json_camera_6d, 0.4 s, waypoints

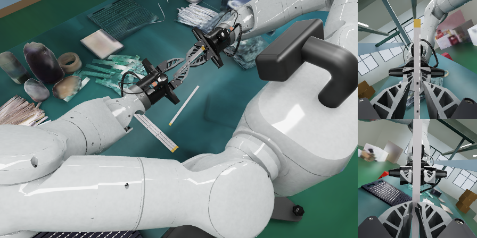R 30 -176 696, -70 61 -36, -62 -78 -12, 9. L 14 -159 656, 70 -61 37, 61 78 12, 18. Camera 798, 0 -51 -86
{"right": {"position": [0.030, -0.176, 0.696], "rotation": [0.356, -0.142, -0.924, -0.615, -0.780, -0.117], "gripper": 0.009}, "left": {"position": [0.014, -0.159, 0.656], "rotation": [0.360, -0.140, -0.922, 0.611, 0.782, 0.120], "gripper": 0.018}}

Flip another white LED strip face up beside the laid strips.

{"right": {"position": [0.030, -0.176, 0.696], "rotation": [0.355, -0.141, -0.924, -0.614, -0.780, -0.117], "gripper": 0.000}, "left": {"position": [0.027, -0.168, 0.662], "rotation": [0.353, -0.139, -0.925, 0.611, 0.783, 0.115], "gripper": 0.018}}
